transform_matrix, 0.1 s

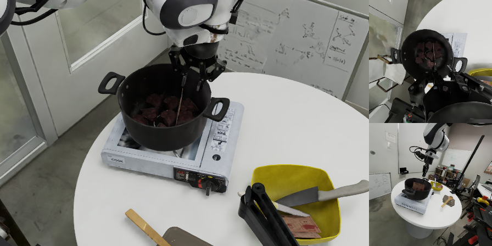R 694 81 249, -3 18 -98, 40 -90 -17, 31. Camera 87 -369 941, 53 41 -74, 61 -79 0
matrix: 0.915 0.403 -0.030 0.694 0.402 -0.899 0.175 0.081 0.044 -0.172 -0.984 0.249; gripper: 0.031

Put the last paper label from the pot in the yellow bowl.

matrix: 0.851 0.518 -0.081 0.708 0.524 -0.842 0.124 0.113 -0.004 -0.148 -0.989 0.238; gripper: 0.030
